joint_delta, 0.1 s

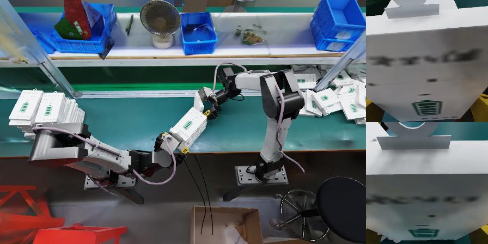R joints 17 114 68 -39 -60 -84, 293 -65 61, -22 84 -49, 97 25 -1, 78. L joints -87 75 11 31 -42 -21, 126 40 65, 70 -58 -41, -66 -75 -6, 79. Camera -194 40 843, 47 -3 -88, -3 -100 2

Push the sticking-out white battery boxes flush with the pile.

R540498493492470510482 L505501517500488495482
